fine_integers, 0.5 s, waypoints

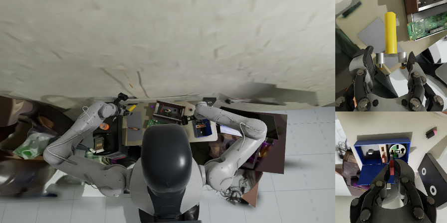R 371 -239 111, 2 0 -100, 100 8 2, 7. L 434 272 199, 20 -37 -91, -51 -83 23, 58. Camera 70 -22 1280, 31 0 -95, -5 -100 -2
37108,-23928,11132,21205,23017,153,668,43378,27193,19856,27051,-6981,4223,5841

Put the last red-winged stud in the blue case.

35008,-26719,6703,21295,23065,31,0,43378,27181,19863,27028,-6981,4231,1815
